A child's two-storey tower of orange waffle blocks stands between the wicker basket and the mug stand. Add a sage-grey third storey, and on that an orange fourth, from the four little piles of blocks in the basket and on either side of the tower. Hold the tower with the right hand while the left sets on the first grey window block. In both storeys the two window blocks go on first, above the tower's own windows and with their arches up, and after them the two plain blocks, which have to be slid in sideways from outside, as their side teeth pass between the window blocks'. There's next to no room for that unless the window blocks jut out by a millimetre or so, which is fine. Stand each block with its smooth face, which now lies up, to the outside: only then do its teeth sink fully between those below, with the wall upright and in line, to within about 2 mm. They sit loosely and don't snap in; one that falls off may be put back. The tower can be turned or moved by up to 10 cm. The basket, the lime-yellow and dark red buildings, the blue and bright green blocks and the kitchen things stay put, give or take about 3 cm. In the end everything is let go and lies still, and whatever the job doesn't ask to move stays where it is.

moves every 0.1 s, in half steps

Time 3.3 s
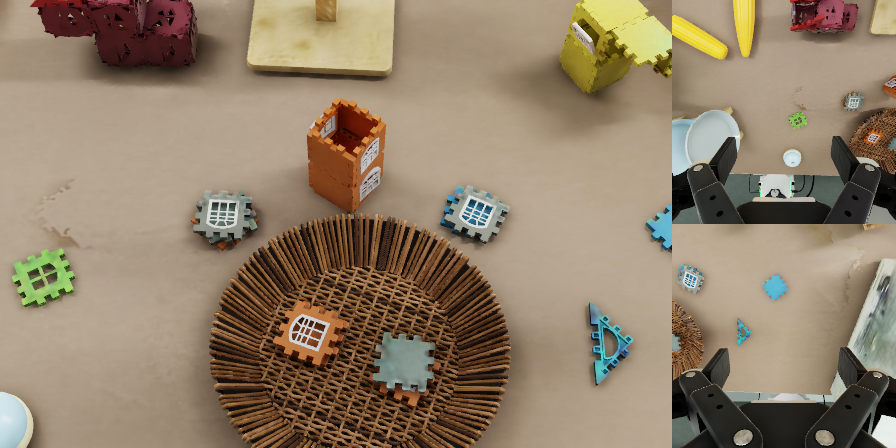C560 R587629379500600493600500502087e593581268 L413632401500600493600500497087e402586291

R493508499500502500460 L512504495503510500460
R486516501500504500460 L525506489506520499460
R465540502501508498460 L561516473511550499460
R445560504503514500460 L592522455515576497461
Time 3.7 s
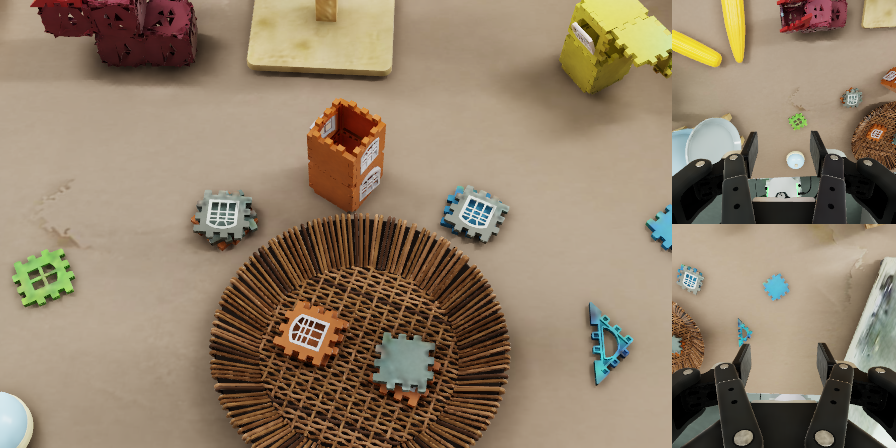C560 R585631380500600492600500500052e593581268 L418633401500600495599499484048e403585289

R422584503504518498468 L627530432513604497477
R408598498506522499478 L645534413510624498485
R400606495506524499488 L646538409506634499500
R400608492506526499500 L638540412506638499500
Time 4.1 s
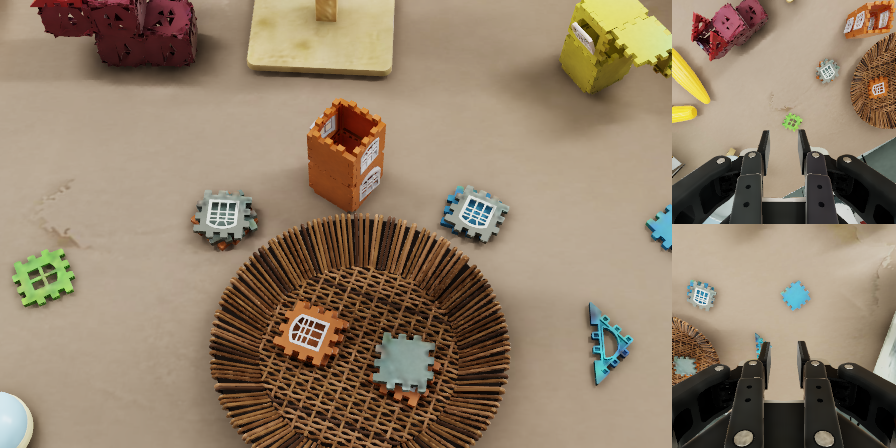C560 R573646381501600494600498491025e591581267 L440638391500600498572499431030e405582280

R401606491504526501500 L604534431506640499500
R403604492506526502500 L576526446504640498500
R403606495506526502500 L538516467503642500500
R403606497506526502500 L513508482503642500500
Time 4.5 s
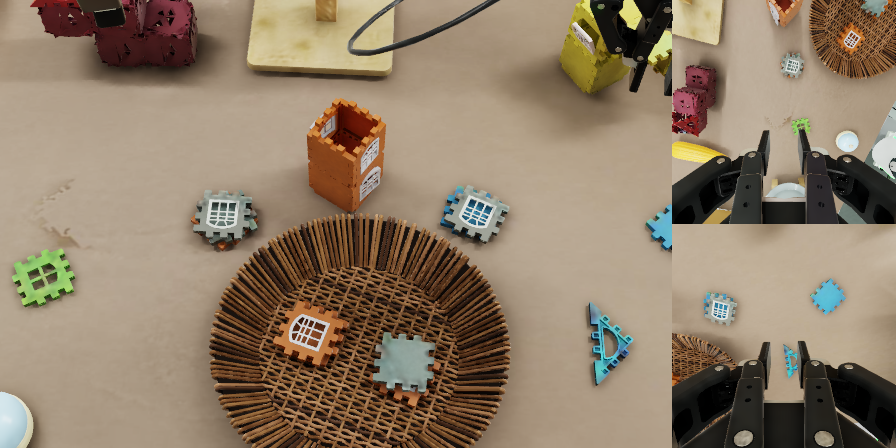C560 R558661381501600496598498480025e589581268 L453642384500600498509498400030e407581276

R402608499504526501500 L501502490503642500500
R401608501504526501500 L497500495504642498500
R402614502504526501500 L495500496504636498500
R404620503504526501500 L497500495504628501500
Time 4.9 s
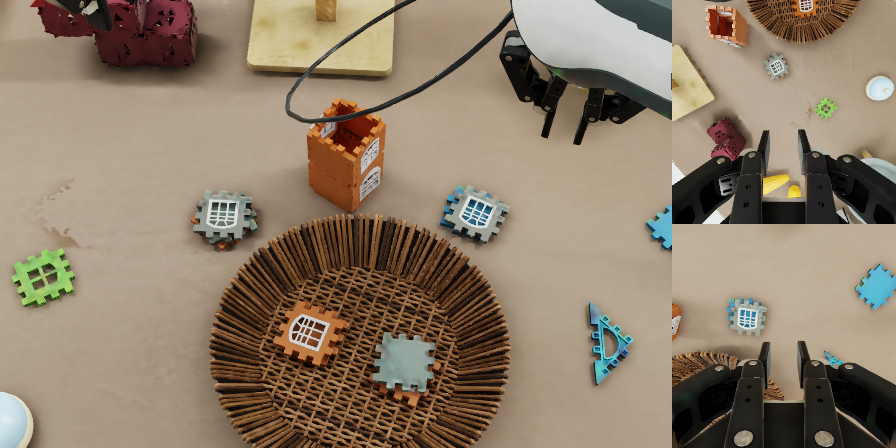C560 R543678381499600498595500469025e586583273 L453642384500600498443499418030e407581275

R414630504504524498500 L495498493504602501500
R422638506504524498500 L495498493504580501500
R442626507504518498500 L494498495504550501500
R458610507504514498500 L494498495504528501500
